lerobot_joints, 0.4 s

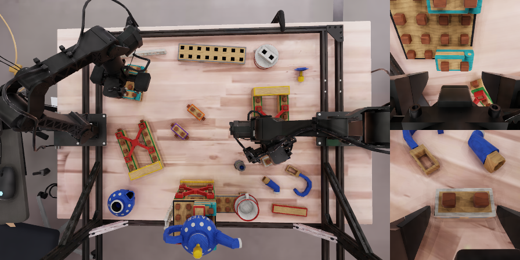R joints 0 109 55 -55 -35 -120, -99 -227 25, -58 -27 -77, -41 91 -1, 79. L joints 49 97 65 -75 11 150, 146 289 87, -35 6 -94, -17 -99 0, 75. Camera -2 8 850, 0 5 -100, 0 -100 -5
{"right_j1.pos": -0.1, "right_j2.pos": 108.7, "right_j3.pos": 55.1, "right_j4.pos": -55.3, "right_j5.pos": -35.2, "right_j6.pos": -120.3, "right_grip.pos": 99, "left_j1.pos": 48.7, "left_j2.pos": 97.3, "left_j3.pos": 64.6, "left_j4.pos": -75.0, "left_j5.pos": 10.7, "left_j6.pos": 150.3, "left_grip.pos": 94}

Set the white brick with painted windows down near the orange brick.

{"right_j1.pos": 0.1, "right_j2.pos": 109.0, "right_j3.pos": 54.9, "right_j4.pos": -54.8, "right_j5.pos": -35.3, "right_j6.pos": -120.1, "right_grip.pos": 61, "left_j1.pos": 48.7, "left_j2.pos": 97.3, "left_j3.pos": 64.6, "left_j4.pos": -75.0, "left_j5.pos": 10.7, "left_j6.pos": 150.3, "left_grip.pos": 96}
